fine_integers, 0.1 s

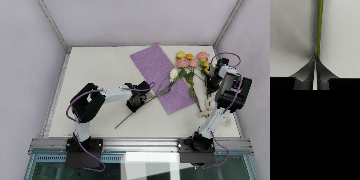R 336 -443 15, 16 -3 -99, 15 99 0, 4. L 207 38 15, 9 -13 -99, -77 -64 1, 4. Camera -172 7 950, 49 2 -87, 1 -100 -2
33592,-44322,1467,2242,29666,-200,405,20718,3807,1457,27629,-12976,2175,404

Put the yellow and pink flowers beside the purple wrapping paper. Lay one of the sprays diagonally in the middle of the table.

33830,-44000,1414,2219,29351,-44,0,20728,4205,1306,27744,-12923,2190,0
